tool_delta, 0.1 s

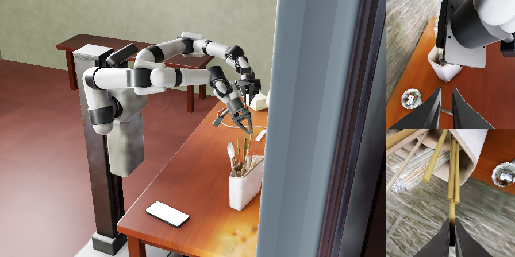R 213 888 1578, 48 75 -46, 25 38 89, 5. L 214 830 1705, -8 53 -84, -98 11 16, 13. Base. Camera 1133, 0 49 87, 100 0 0

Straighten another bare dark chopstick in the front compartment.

R487477483491499507495 L500500500500500500499 B500500500
